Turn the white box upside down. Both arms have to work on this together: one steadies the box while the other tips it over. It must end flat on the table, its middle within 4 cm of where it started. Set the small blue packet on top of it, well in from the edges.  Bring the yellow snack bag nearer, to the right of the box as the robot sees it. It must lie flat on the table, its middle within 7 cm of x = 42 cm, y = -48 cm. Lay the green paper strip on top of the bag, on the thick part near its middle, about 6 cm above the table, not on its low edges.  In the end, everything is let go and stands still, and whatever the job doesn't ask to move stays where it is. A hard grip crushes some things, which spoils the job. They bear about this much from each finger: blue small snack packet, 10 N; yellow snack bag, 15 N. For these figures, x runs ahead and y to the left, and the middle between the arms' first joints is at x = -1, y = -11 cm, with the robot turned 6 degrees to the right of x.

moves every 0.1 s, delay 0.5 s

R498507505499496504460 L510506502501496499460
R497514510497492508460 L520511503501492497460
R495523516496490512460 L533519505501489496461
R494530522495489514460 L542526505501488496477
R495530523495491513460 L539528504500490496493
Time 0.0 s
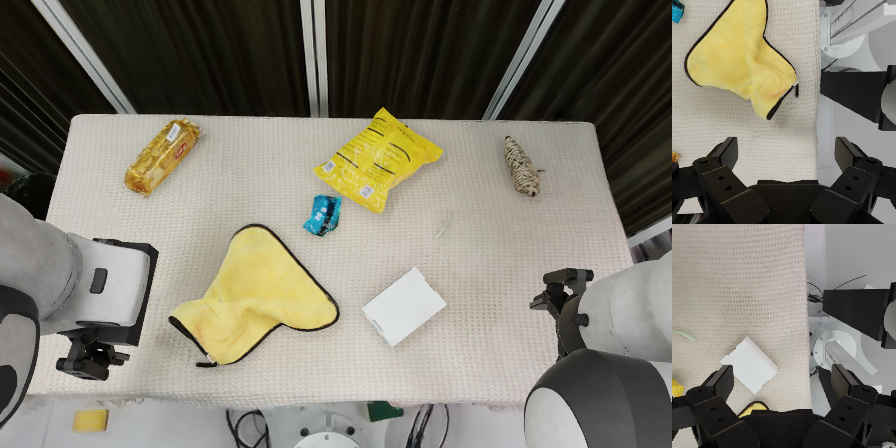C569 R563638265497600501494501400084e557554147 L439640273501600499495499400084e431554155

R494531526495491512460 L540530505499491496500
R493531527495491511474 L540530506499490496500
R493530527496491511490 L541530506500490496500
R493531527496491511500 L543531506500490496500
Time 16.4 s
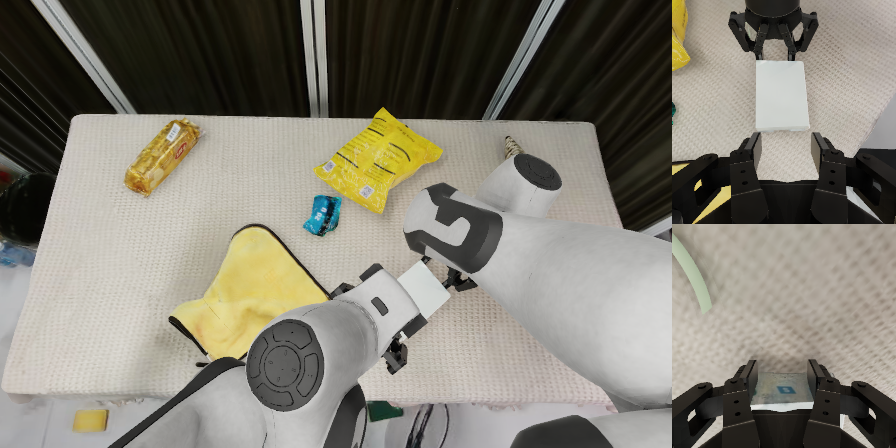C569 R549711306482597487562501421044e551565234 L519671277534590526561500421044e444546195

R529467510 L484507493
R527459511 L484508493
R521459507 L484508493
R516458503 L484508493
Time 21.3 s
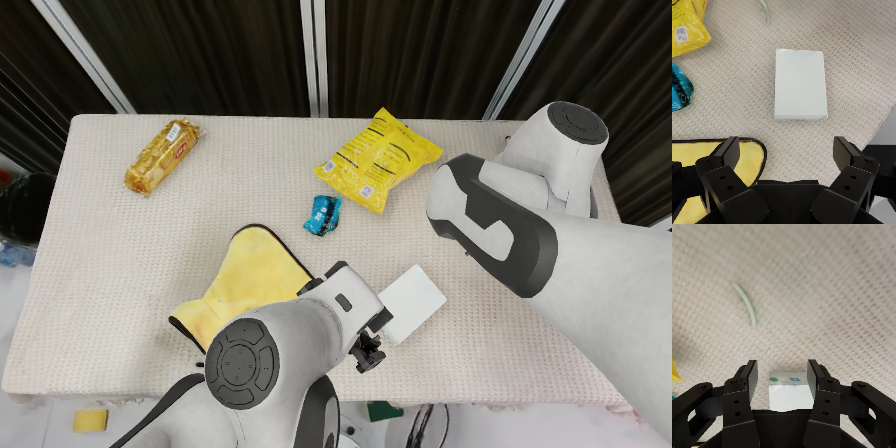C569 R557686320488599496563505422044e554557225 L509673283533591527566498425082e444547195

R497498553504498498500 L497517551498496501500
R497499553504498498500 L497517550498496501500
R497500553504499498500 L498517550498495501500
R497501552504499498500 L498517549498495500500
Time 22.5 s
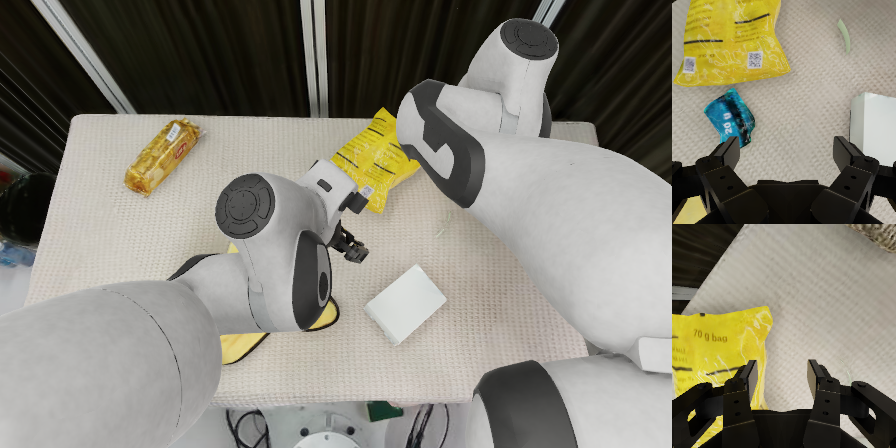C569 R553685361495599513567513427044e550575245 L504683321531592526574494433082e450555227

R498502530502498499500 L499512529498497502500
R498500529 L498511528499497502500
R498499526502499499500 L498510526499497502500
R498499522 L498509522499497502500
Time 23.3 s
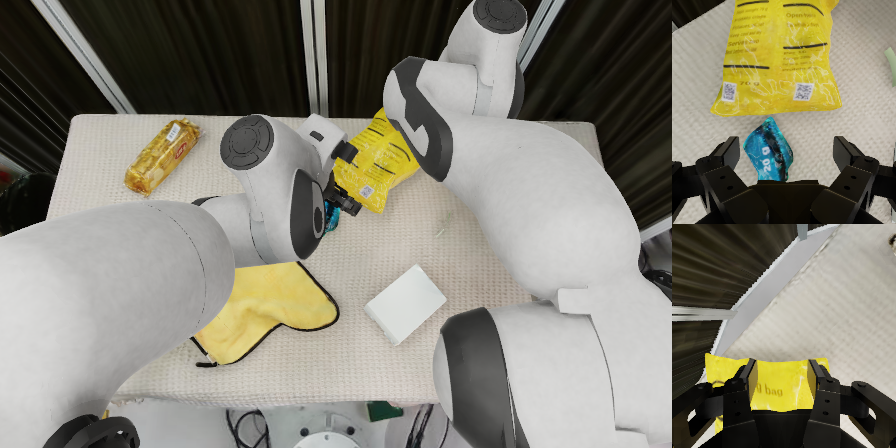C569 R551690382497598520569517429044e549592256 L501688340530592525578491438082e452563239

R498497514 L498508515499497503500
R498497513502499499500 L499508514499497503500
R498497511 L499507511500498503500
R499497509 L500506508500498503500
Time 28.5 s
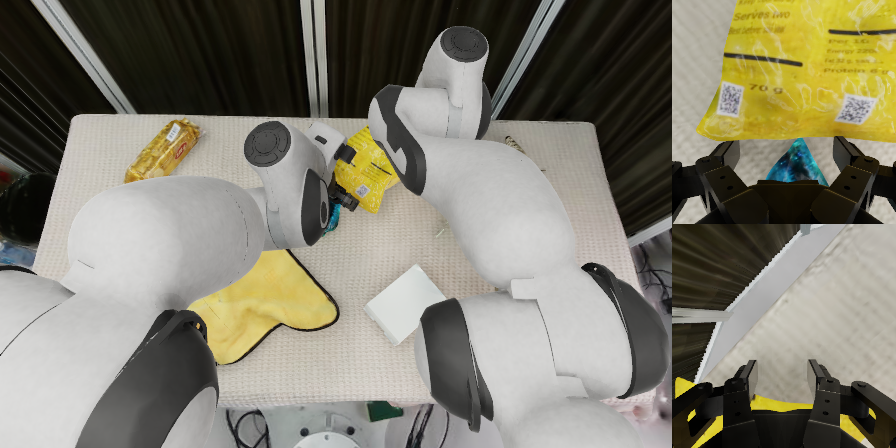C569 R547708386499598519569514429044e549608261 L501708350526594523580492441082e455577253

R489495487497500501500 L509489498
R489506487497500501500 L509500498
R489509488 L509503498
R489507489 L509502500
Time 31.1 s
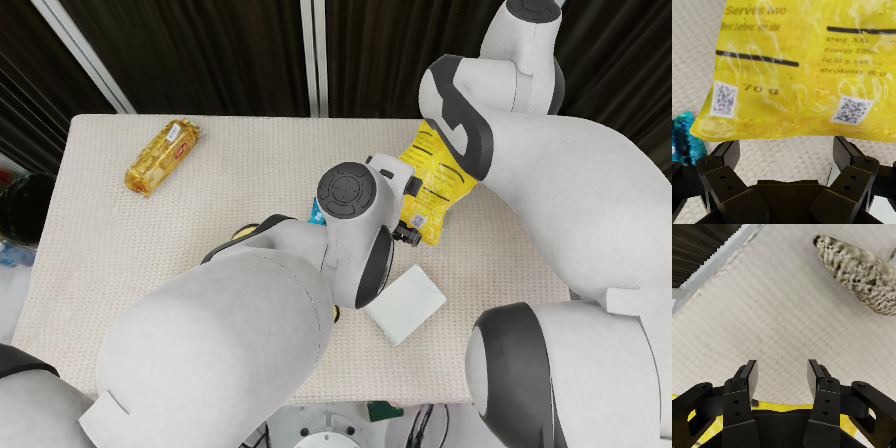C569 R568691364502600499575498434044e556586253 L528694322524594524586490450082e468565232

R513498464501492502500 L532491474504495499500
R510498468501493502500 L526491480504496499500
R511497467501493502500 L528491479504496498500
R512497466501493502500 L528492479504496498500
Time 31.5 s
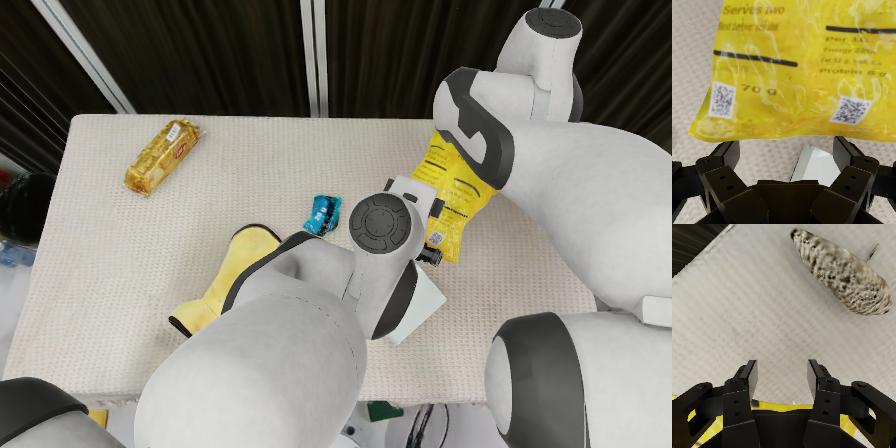C569 R573692358502600499579498439044e558581250 L536694313522594525589491456082e473565226

R514497464501493502500 L531492477504495499500
R511498469501494502500 L525493483504496499500
R512498467501494502500 L527495481504496499500
R514498466501494502500 L528497480503496499500
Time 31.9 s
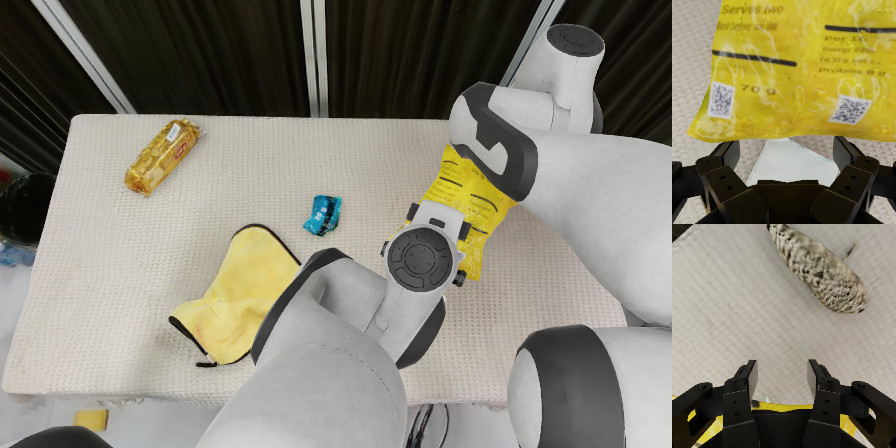C569 R578692351502600499582498443044e559576246 L544694305520594526591491460082e477564220

R517498463501493502500 L531499478503496500500
R513498470501494501500 L525500486503497500500
R516497468502495501500 L527501485503497500500
R519497468502495501500 L529502485503497500500
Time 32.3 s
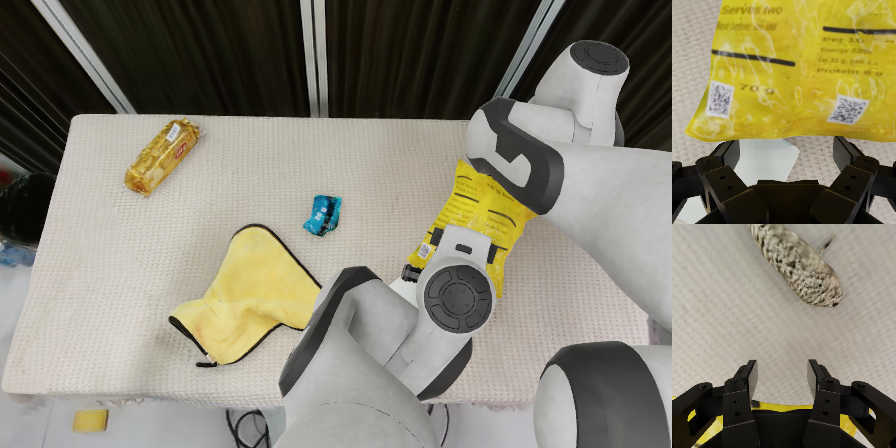C569 R584691344501600499585498447044e561572243 L552692296520594528593491465082e481564213

R522497464503495501500 L533502482503497501500
R518497471502496501500 L527502489503498501500
R519505471502497501500 L527511490503498501500
R519514471502497500500 L526520491503499501500
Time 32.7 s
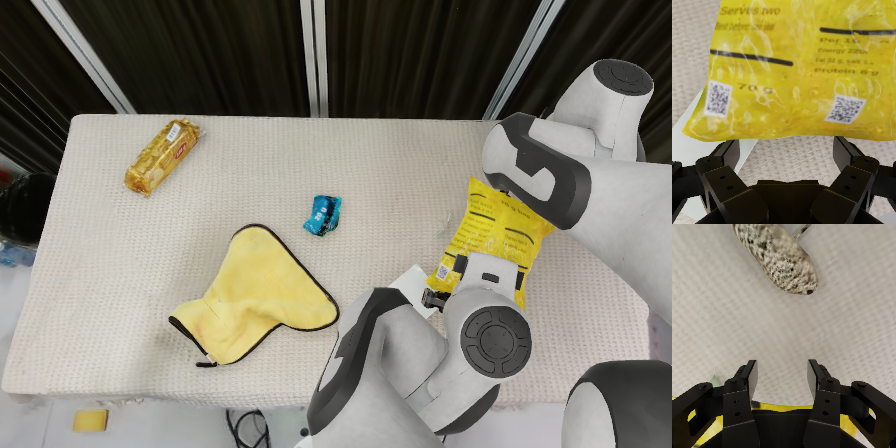C569 R589692336501600498587498451044e564568238 L560692285519594529595490469082e484565206

R518518473503497500500 L523523494503499501500
R514524478502498500500 L519529499503499501500
R509525484 L515530503
R505525490 L512529508
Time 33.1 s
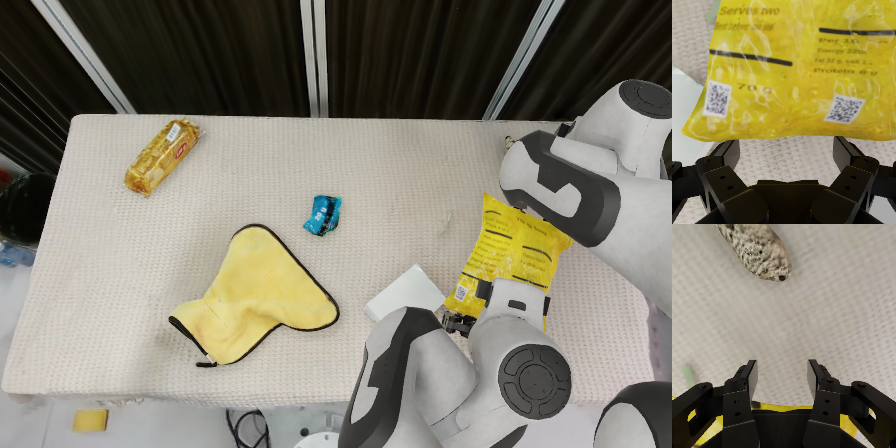C569 R595692329500600498589499454044e566565236 L567692278519594530595490472082e487566201

R503522494 L510523512503500498500
R502521496 L510520514502500497500
R503519497 L510517514502500497500
R503517497 L510515514502499497500
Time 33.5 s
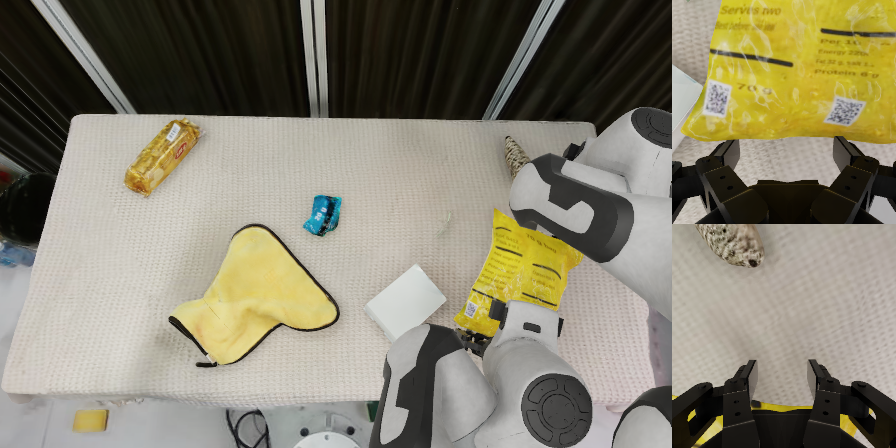C569 R599698323501600498589498454044e567565235 L571699273516594530596492472082e492570199

R503515497 L510513514502499497500
R503514497 L511512514502499496500
R503514497 L511513514502499496500
R503515498 L510513515501500496500
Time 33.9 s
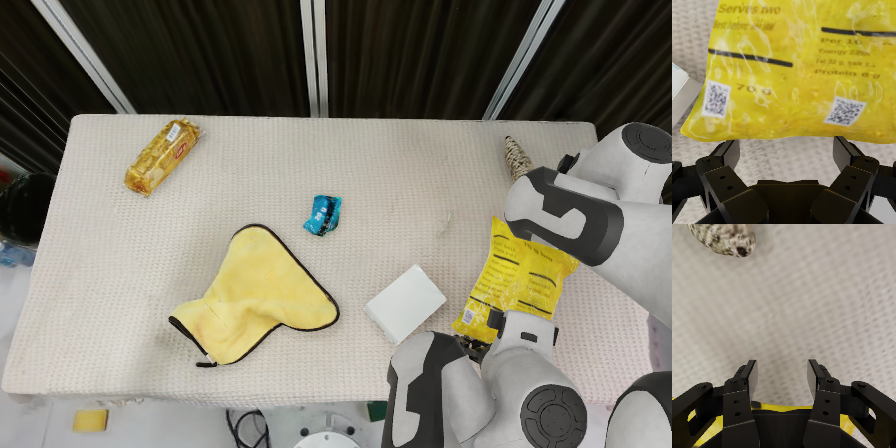C569 R599703322501600498589498455044e568567237 L571705272515594531596494472082e495574198

R503513498 L510511515501500496500
R503510498 L510508515501500496500
R503508498 L509506515502500497500
R502508497 L509505515502500497500
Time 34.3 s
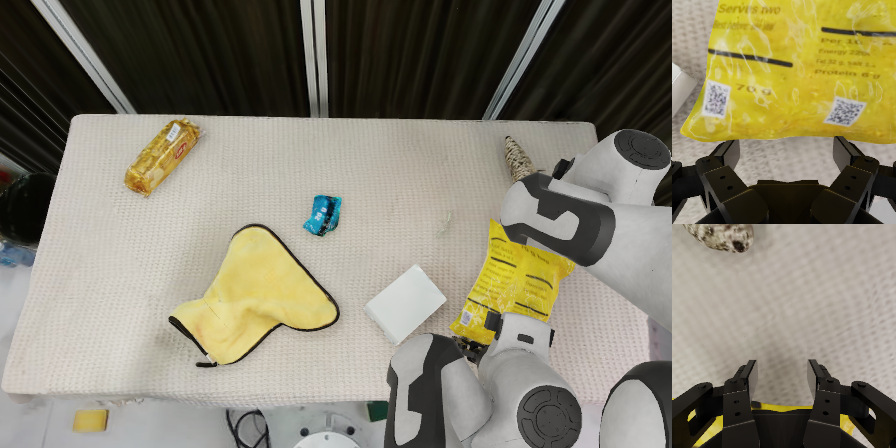C569 R599707322502600498589498455044e568569239 L571708272515594531596494472082e497576199

R502507497 L509505515502500497500
R502506497 L508506515502500497500
R501504497 L508506514502500497500
R500503497 L507506514502500497500
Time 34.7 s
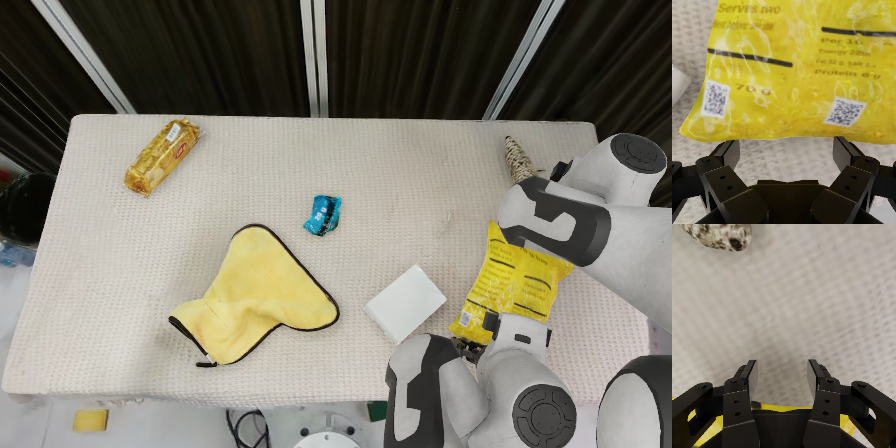C569 R599708322502600499589498455044e569569239 L571709272515594530596493472082e497576200

R500502497 L507506515502500498500
R500502497 L507506515502500498500
R500501497 L506506514
R499501497 L506506514
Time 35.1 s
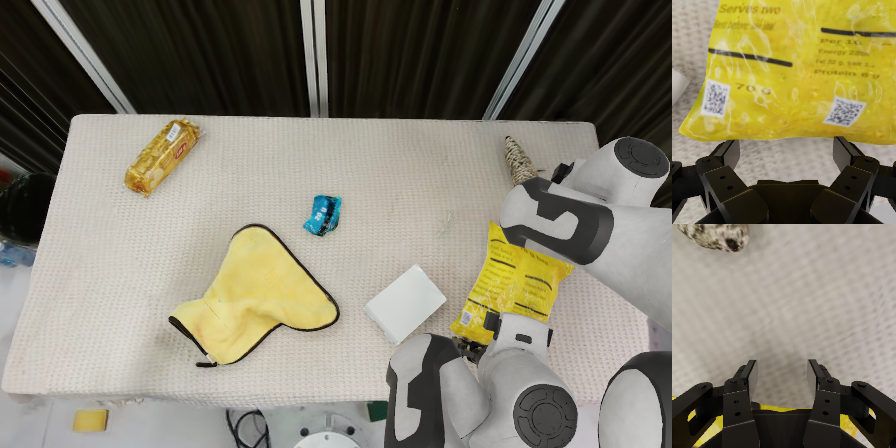C569 R600709322501600500590499455044e569570240 L571709272516594531596493472082e497576200

R499501497 L505506514
R499501497 L505506514
R500501499 L503505508
R501501501 L500505502
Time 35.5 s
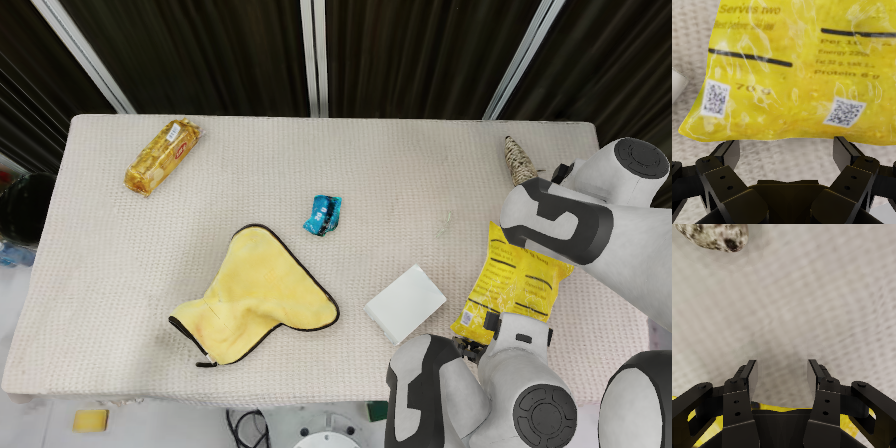C569 R600709322501600500590499456044e569570240 L572709272516594531596493473082e497577200

R503500506 L497504495
R505500512 L493504487
R507494515 L491499485
R508488519 L489493484
R508472519 L489477489
R508458517 L490462493
R506452513 L487448497497498500500
R504450508 L482441498494497501500
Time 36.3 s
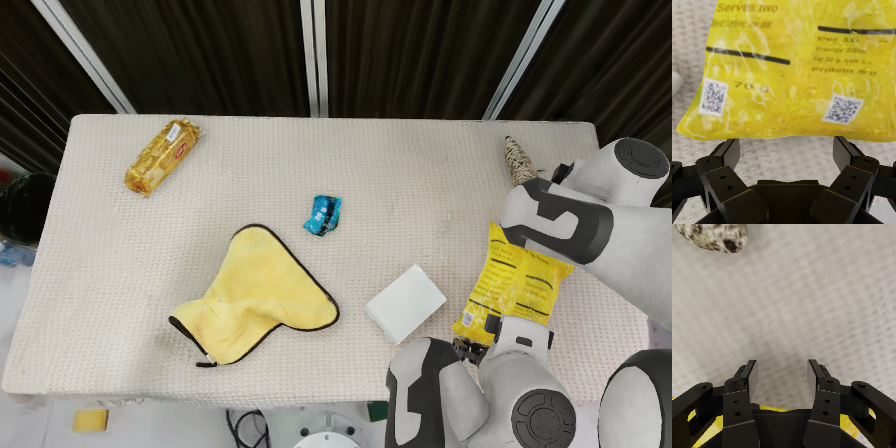C569 R600710323500600499590499456044e569570240 L572709270517593532595492471082e497577198

R501453504 L473446504493497502500
R499457502499501500500 L465453510493499503500
R498462501 L461464514493500504500
R494466502498501499500 L457476518494501504500
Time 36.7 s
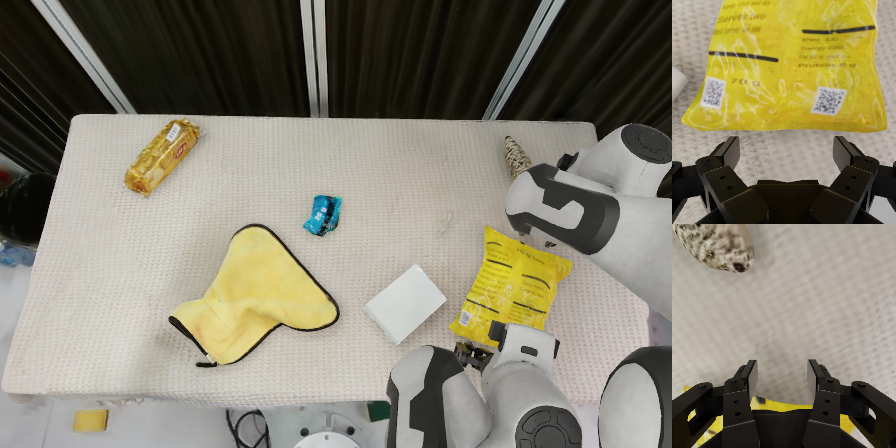C569 R601704327499600499590500456044e570570239 L573702270518592534595492471082e495573195

R490469504498501499500 L457484521494501504500
R487470505497502498500 L457490522494501503500
R484473506497502498495 L456494524494501503494
R482475507497503498495 L457496524494501503494
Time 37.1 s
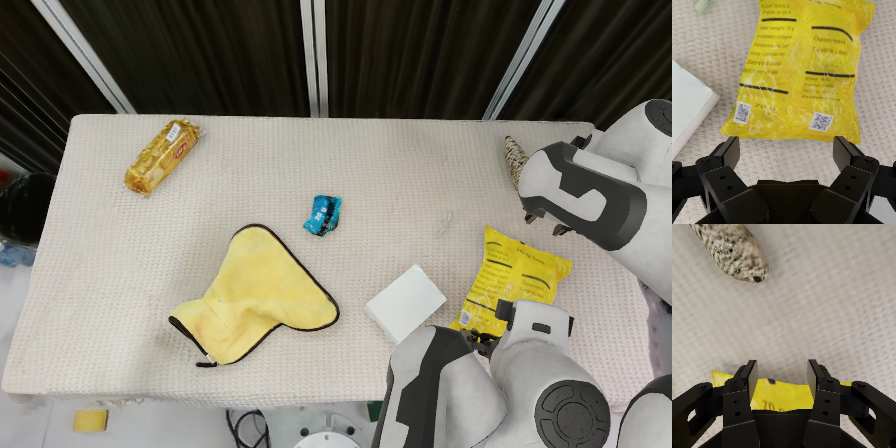C569 R600694327497600499590502456044e569566235 L568687275516594531597491475082e487565196

R482477507497503498500 L458497523494501503494
R481480506497503497500 L460498522493501502500
R481482506497502497500 L461499521493501502500
R481484506498502497500 L463500520492501501500
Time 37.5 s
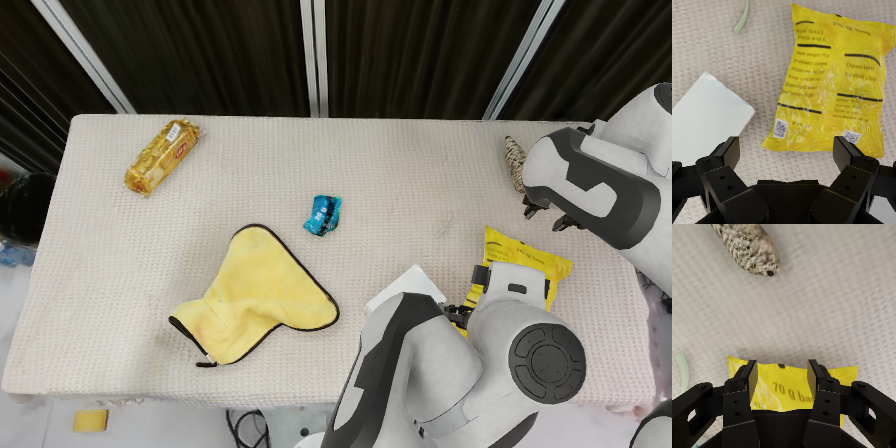C569 R596689328495600497590503456044e568564233 L558683285513595528597493477082e481561200

R481485506498502497500 L465500521492501500500
R481486506497502497500 L467499522492501500500
R481486506497503498500 L470498523493501500500
R481486507497503497500 L471498524493501500500
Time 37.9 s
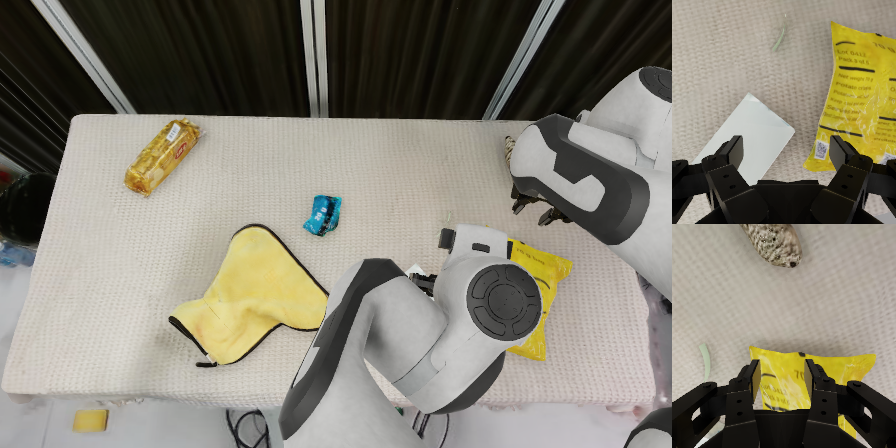C569 R588686329494600495589503454039e566563233 L546682296509596525598496478076e478560205

R481488508498503497500 L472498524493501500500
R481489508498503497500 L472500524493500500500
R480491509497502498500 L472501526493500500500
R480492509497502498500 L472502528493500500500
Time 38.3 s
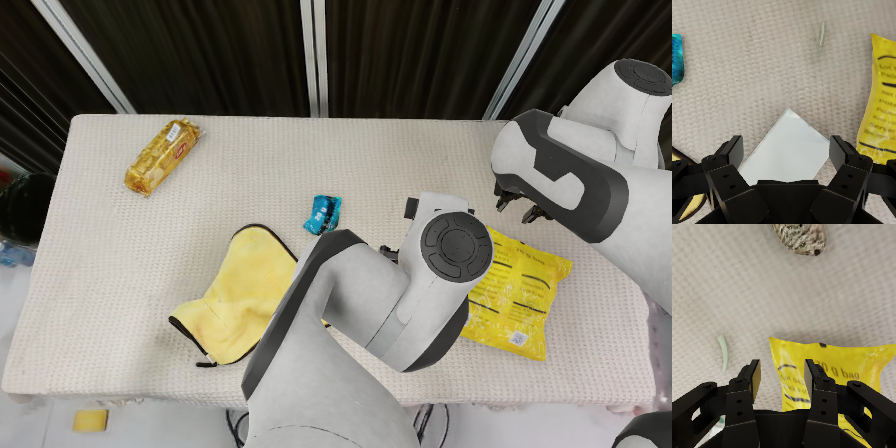C569 R581685329493599492589503454039e564563233 L534682305507598521598498479076e475559211

R481494510497503498500 L473504529494501500500
R481498511498503498500 L473507531494501501500
R481501511498503498500 L473509531494501501500
R481503511497503498500 L475510531494500501500
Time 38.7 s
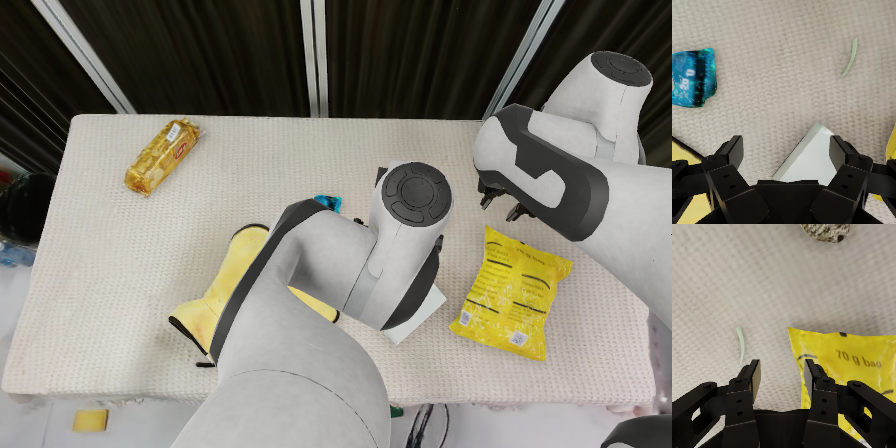C569 R573685330492599490588503453039e562563233 L524681314506598517598498480076e473560215

R483506511497503498500 L475514531494500501500
R484509512497503499500 L476518532494500501500
R486510512498503499500 L477520530494501501500
R491506511498503499500 L486517521495501500500
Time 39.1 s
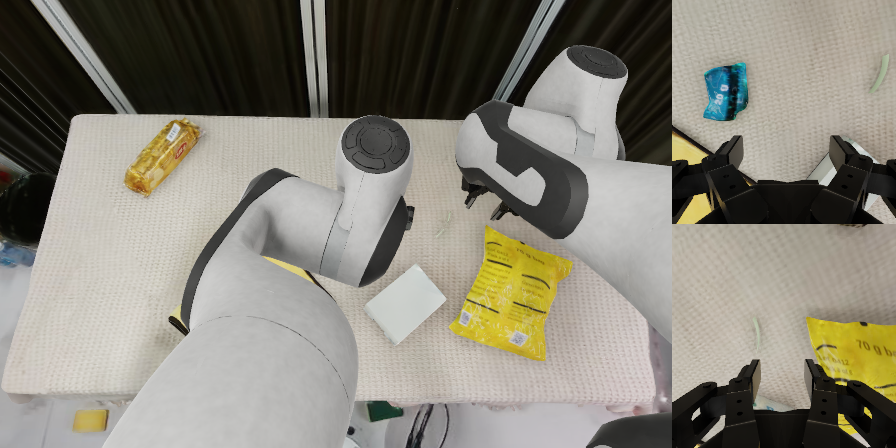C569 R566685331491599488588502452039e561564234 L513680324504599513598498481076e472561221

R494506511499504499500 L492521516495501500500
R496505511499504499500 L497522511495501499500
R496504510499504499500 L498523509495501499500
R496503510499504499500 L498521509495501499500
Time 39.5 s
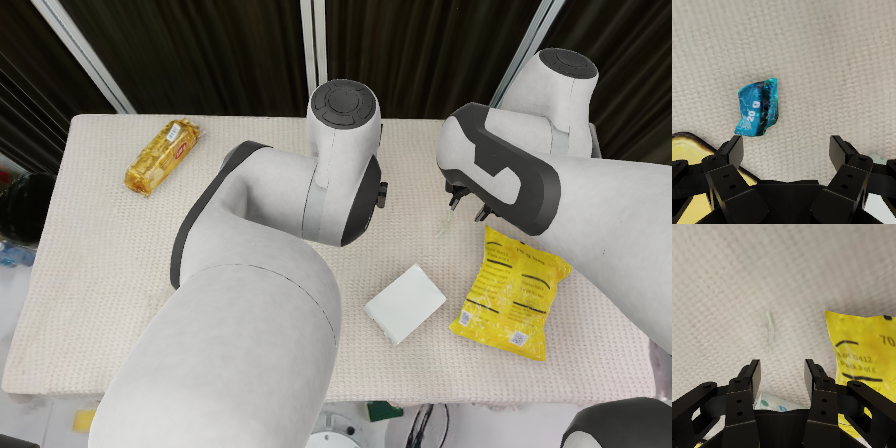C569 R561689331491598486588501452039e560566237 L503683334502600509599500483076e473565227

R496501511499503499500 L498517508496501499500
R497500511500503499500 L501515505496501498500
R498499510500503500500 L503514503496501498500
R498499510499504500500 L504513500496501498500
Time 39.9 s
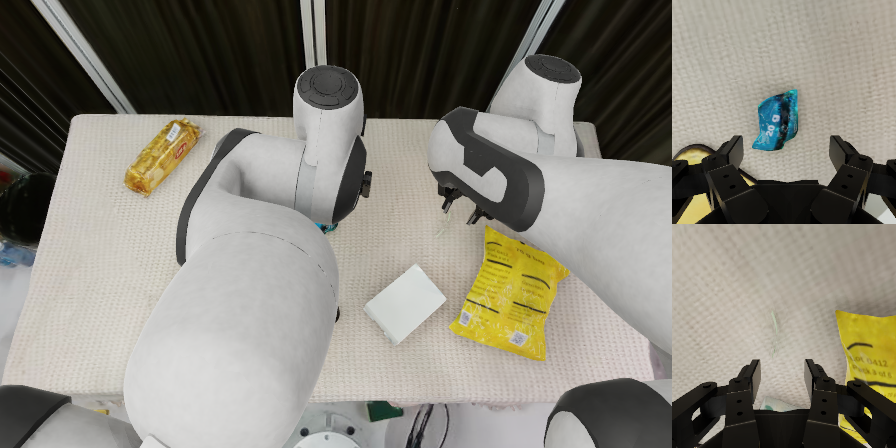C569 R559694331490598483587501451039e559569240 L498689339500600506599501484076e475570233

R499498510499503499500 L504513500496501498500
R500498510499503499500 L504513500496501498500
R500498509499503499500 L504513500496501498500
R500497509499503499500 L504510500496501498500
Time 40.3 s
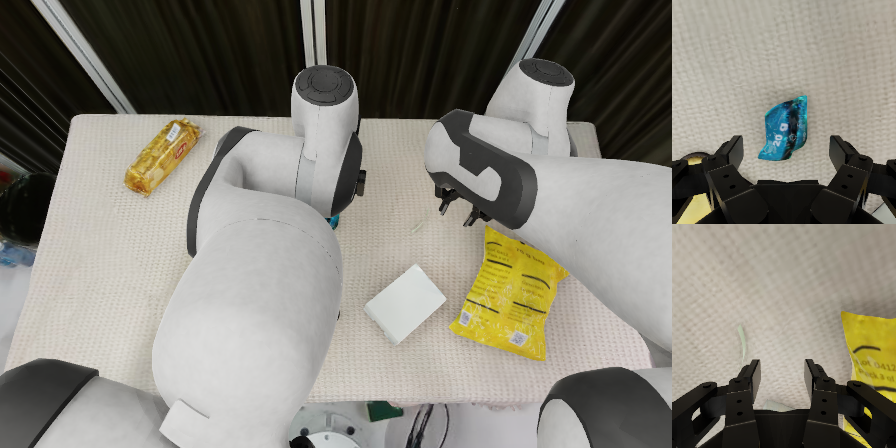C569 R559696331489598483587501451039e559570241 L497693340499600504599502484076e476573236

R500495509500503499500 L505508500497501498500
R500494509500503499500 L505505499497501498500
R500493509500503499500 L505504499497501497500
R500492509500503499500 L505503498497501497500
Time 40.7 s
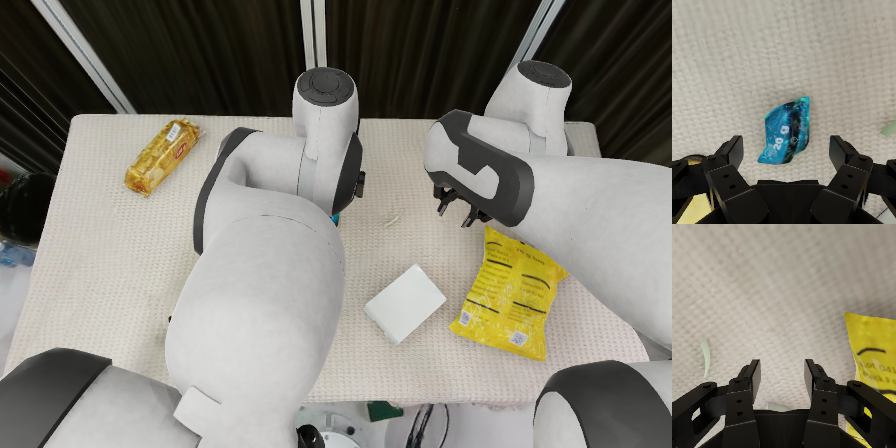C569 R558697332489598482587501451039e559571242 L497695341498600503599503485076e477575237

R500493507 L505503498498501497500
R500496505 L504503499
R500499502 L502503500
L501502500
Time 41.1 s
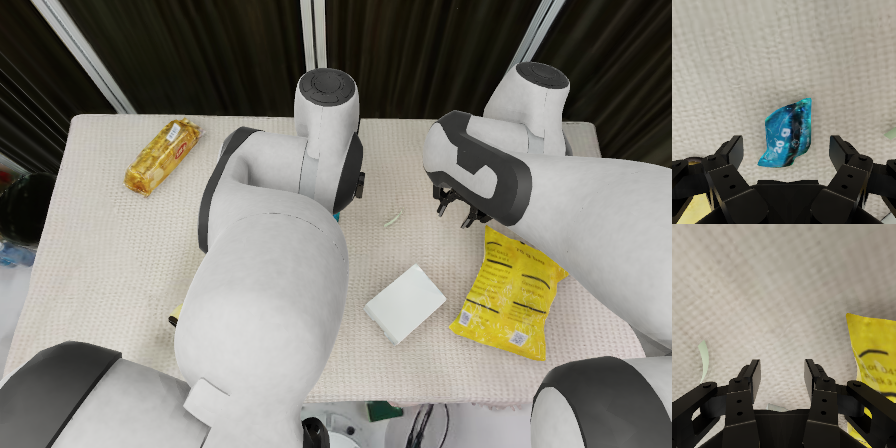C569 R558698332489598482587500450039e559572243 L497696341497600502599503484076e477576238

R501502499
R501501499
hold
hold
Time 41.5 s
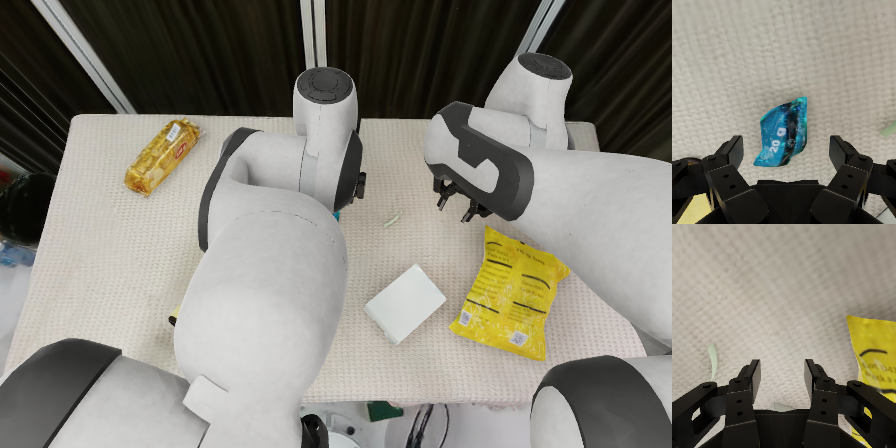C569 R558695334489598482586500448039e559572243 L498697341500600500599500484076e477576239

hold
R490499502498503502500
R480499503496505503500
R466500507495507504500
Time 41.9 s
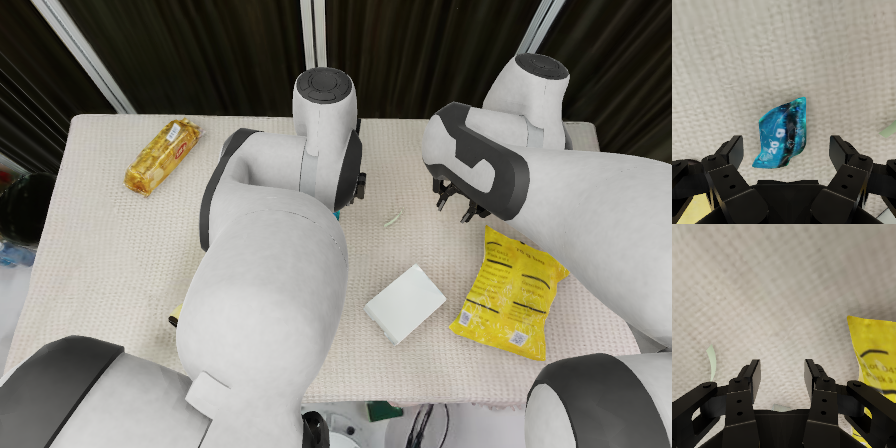C569 R558696334490598482586499448039e559572243 L498697341500600500599500484076e477576239

R459501510495507504500
R462502510496506504500
R466503509496505504500
R472503508496505503500
R477502507496505503500
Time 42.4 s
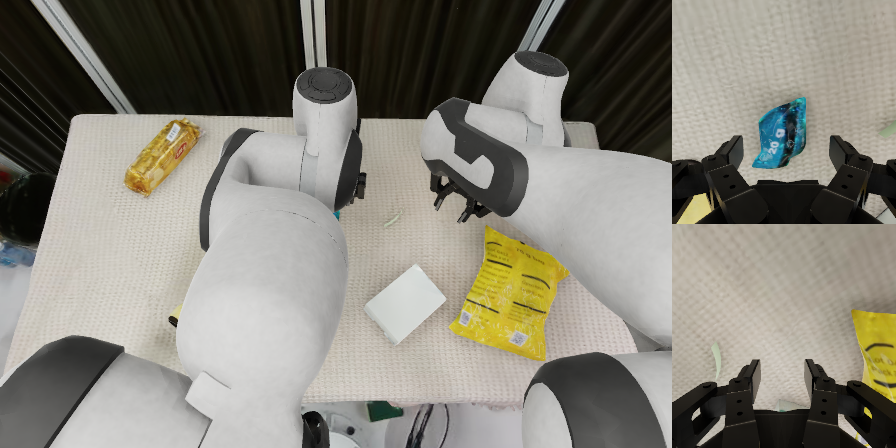C569 R554695334486597479583500444039e558573244 L498697341500600500599500484076e477576239

R481501506497504503500
R485501505498503503500
R487500504498503503500
R488500504498503502500
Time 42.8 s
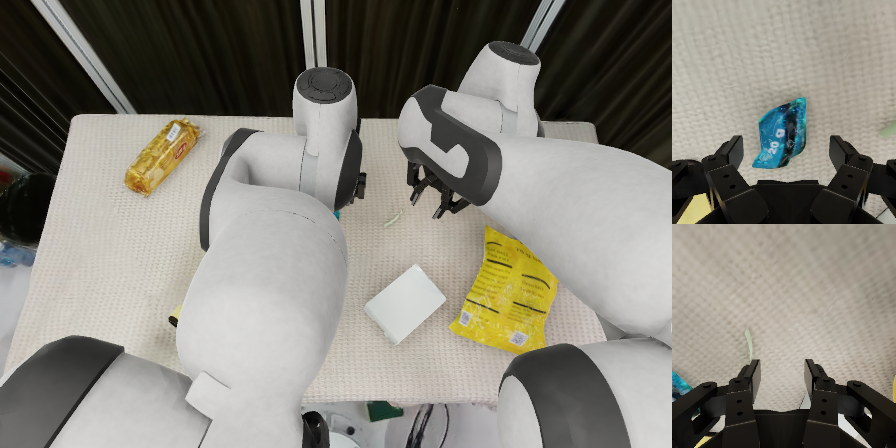C569 R543696336482595476580500440039e555576246 L498697341500600500599500484076e477576239

R488500504498503502500
R488500504497504503500
R488500503497504503500
R491501503498503503500
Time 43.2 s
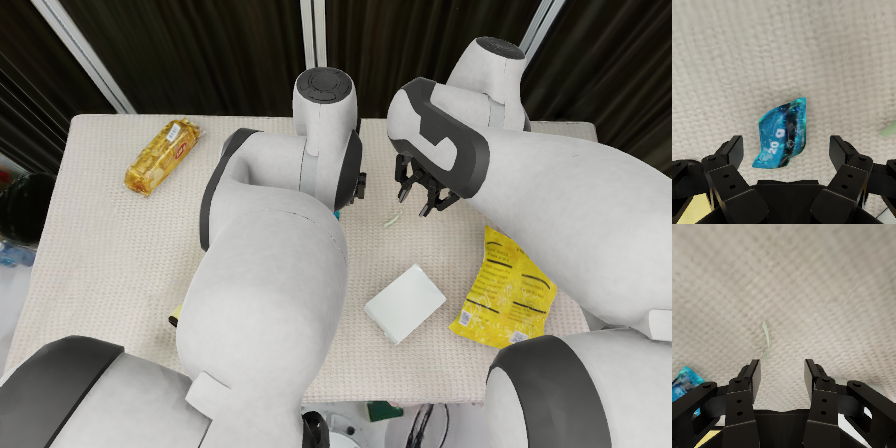C569 R538696337479594474577500437039e554579248 L498697341500600500599500484076e477576239

R494501503
R496500502
R497500501
R497499501
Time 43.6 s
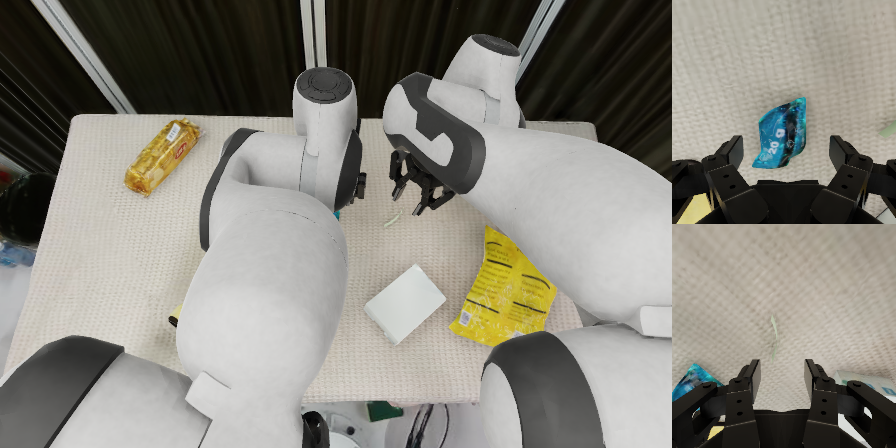C569 R535696338477593472575499434039e554580249 L498697341500600500599500484076e477576239

R498499501
hold
hold
R503500500
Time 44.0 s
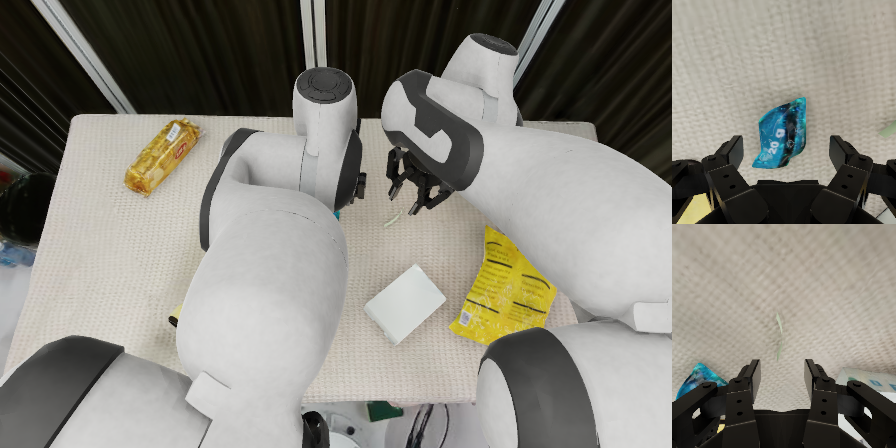C569 R534696338476593472575499433039e554581250 L498697341500600500599500484076e477576239

hold
hold
hold
hold
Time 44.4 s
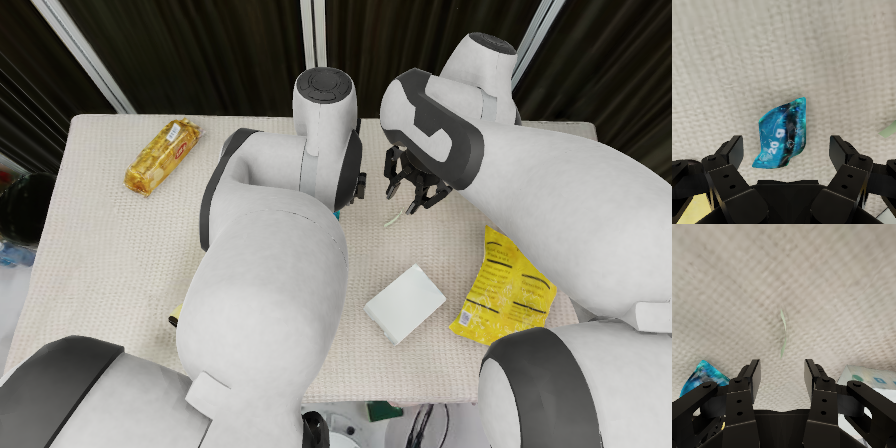C569 R533696338475593472574500433039e555581250 L498697341500600500599500484076e477576239

hold
hold
hold
hold
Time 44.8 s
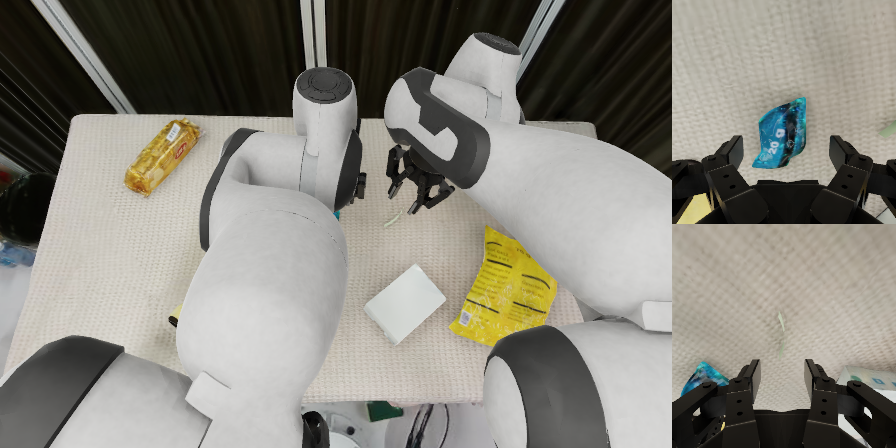C569 R534696338474592472574500433039e555581250 L498697341500600500599500484076e477576239

R501507500 L500506498
R501513500 L500513498
R501522500 L500523498
R501528501 L501532499
R501530503 L501536502
R500529505 L500538504
R500524505 L500533506
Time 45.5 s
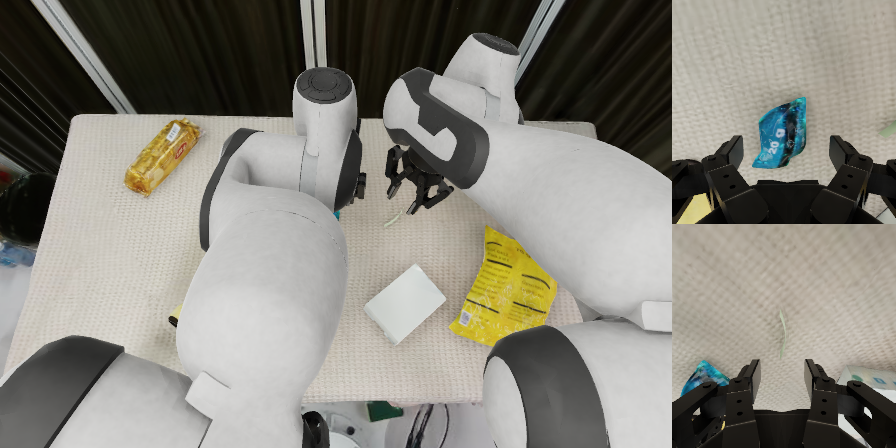C569 R533696338474592472574500433039e555581250 L498697340500600500599500484076e477577239

R500519506 L500528507
R500513506 L501520508501501500500
R500509506 L501515509
R500505506503499500480 L502511510501501499492
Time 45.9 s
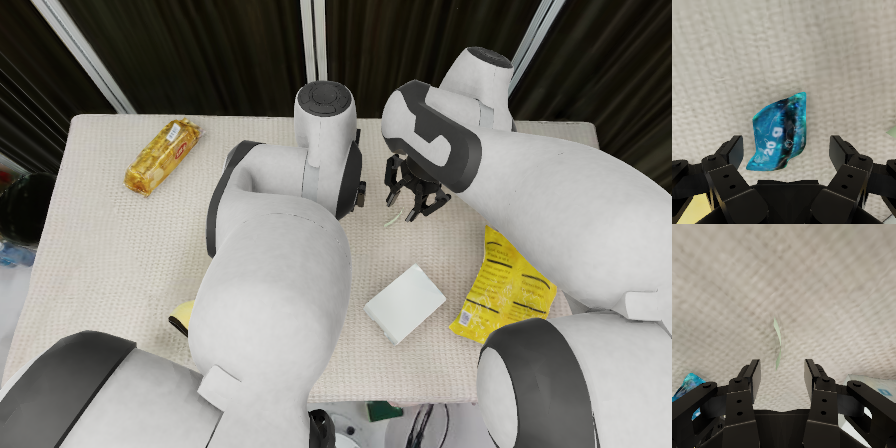C569 R534704337474592470574499432039e555584252 L498704338500600499599500484076e478579240

R500503505503499500480 L503509510501501499492
R500502505503499500482 L503508510502501499493
R500502505 L503508510
R500502505 L504508510
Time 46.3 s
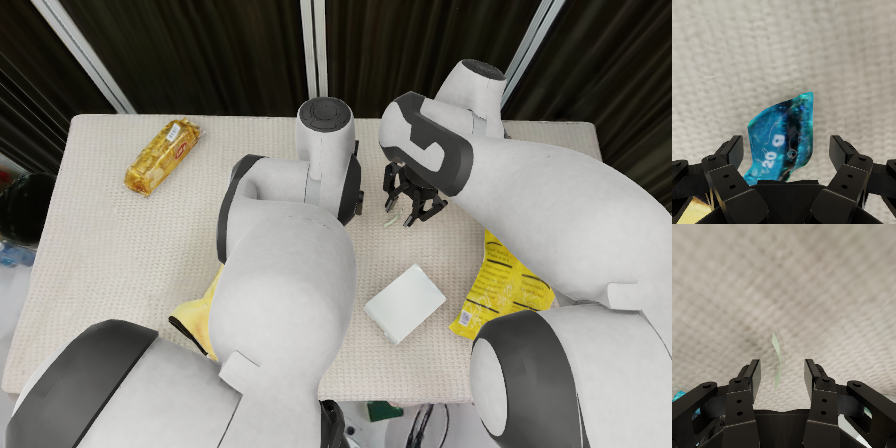C569 R534709337474592470574498432039e555587254 L497710337499600499599501484075e479581242

R500502503 L503508509
R500502501 L502507508
L501506507
L501504505
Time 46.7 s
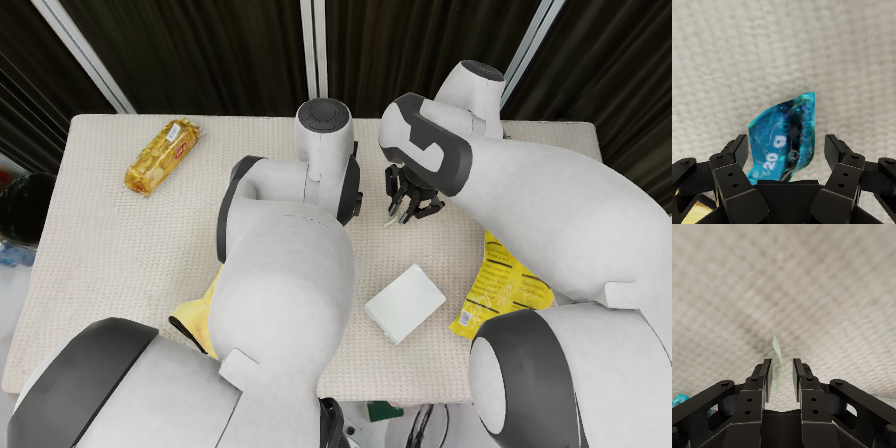C569 R534709338474592471574499433020e555587254 L497710338500600499599500483068e479582242

L501501503
hold
R500500499500500499488 L501498499500500500491
R500500499500500499488 L500498498499500500491
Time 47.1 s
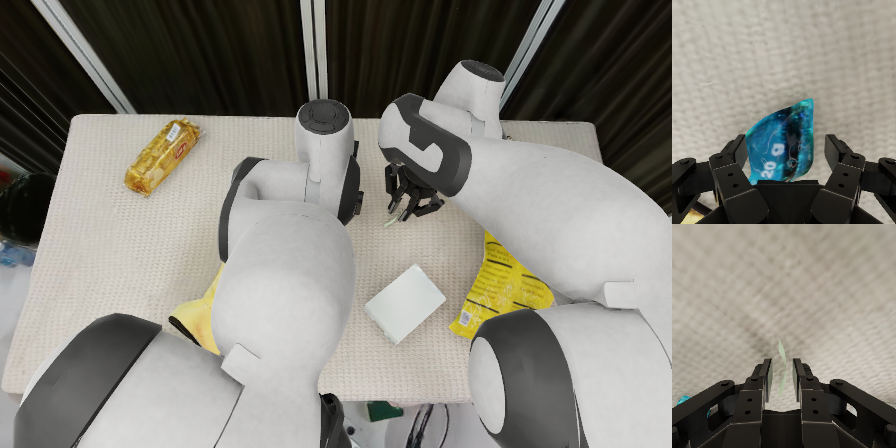C569 R534709339475593472574500433020e555588254 L498712339500600500599500483068e479583243

R500500498500500499489 L500498498499500500492
L500498498
L500498498
L499498498
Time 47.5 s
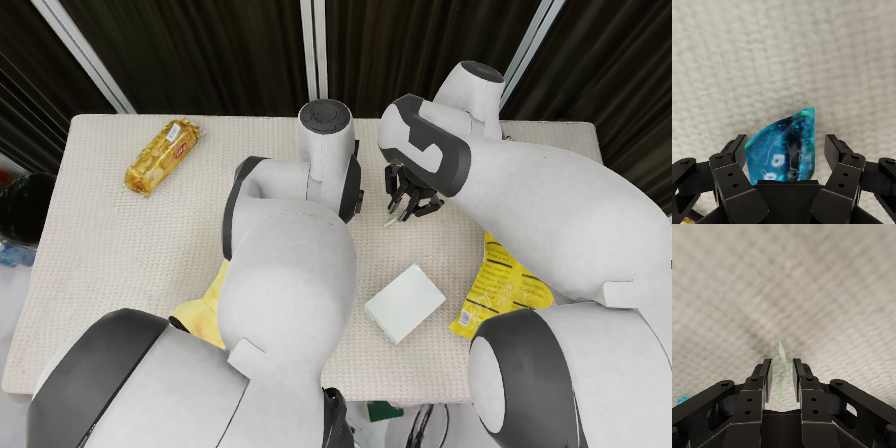C569 R534710339475593472574500433018e555588254 L498713341500600501598500483067e480584244

L499498497
R501499499 L499498497
R501498499 L499498498
R502498500 L499498499
R502498500499500500492 L500498499500500500490
R501498500499500500492 L500498499500500500490
R501498500499500500493 L499498499500500500491
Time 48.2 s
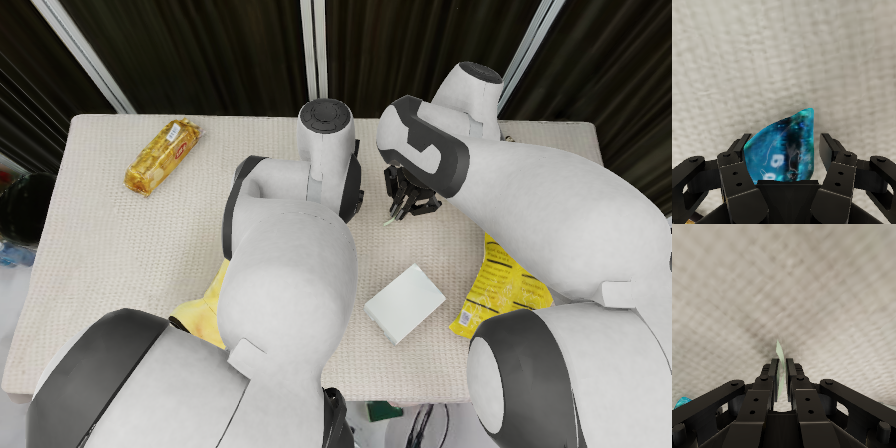C569 R533710338475593472574500433008e555588254 L498713340500600500598500483059e480584244

R501498500
R501498500 L498500499
R501498500 L498500499
R501498500
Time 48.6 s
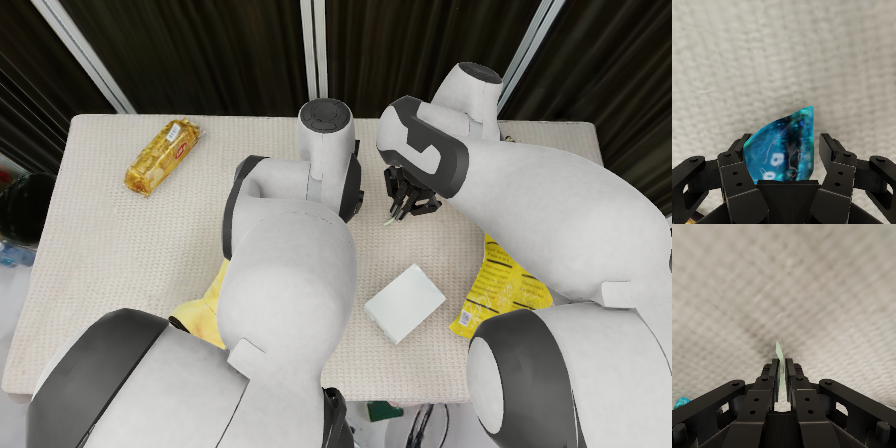C569 R533710338475593472575500433003e555588254 L498712340500600500598500483049e480584244

R501498499
hold
hold
R500498501 L499498499
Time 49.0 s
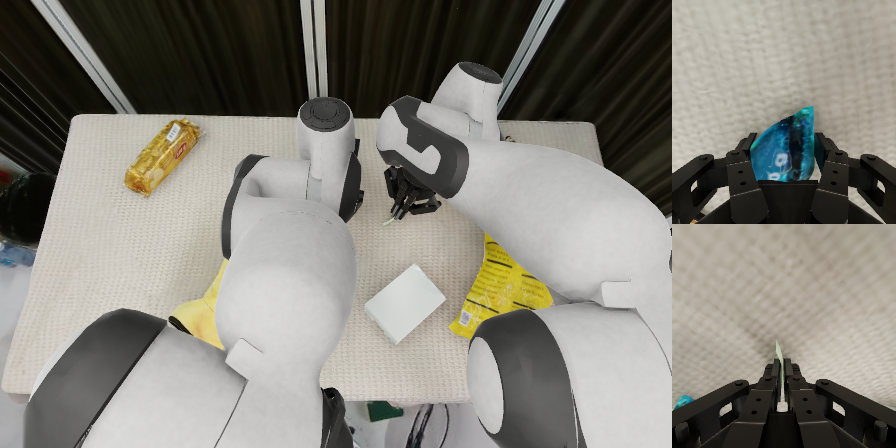C569 R533710338475593472575500433003e555588254 L498712340500600500599500483049e479584244

R500496501 L499496499
R500491501 L499490499
R500486501 L499485499
R500475501 L498473499
R500465500 L498463498
